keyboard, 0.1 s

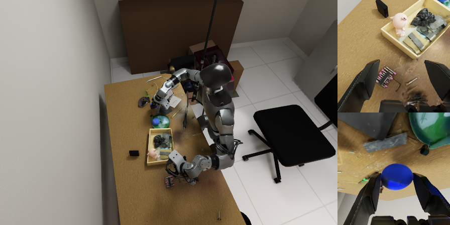R -92 1020 837, -35 92 18, -46 -1 -89, 49. L 27 947 388, -50 72 47, 68 -1 73, 72. Camera 1079, 1 80 60, 100 -1 0

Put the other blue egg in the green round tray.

R> d14 r1 s19 k1 q6 j1 x43
